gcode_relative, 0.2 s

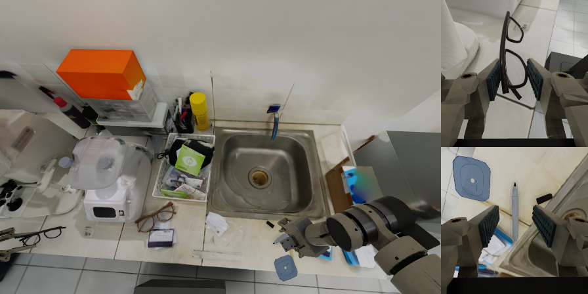R 466 -438 74, 1 -1 -100, 87 49 0, 43. L 446 408 45, 24 -75 -61, -95 -31 1, 31. Camera 441 -234 729, 47 2 -88, 2 -100 -1

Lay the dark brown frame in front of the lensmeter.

T1 G91 G1 X-0.7 Y-0.2 Z-24.9 A-0.1 B0.0 C0.6 S32.5
T2 G91 G1 X1.9 Y10.6 Z-17.5 A0.0 B0.0 C0.0 S19.9
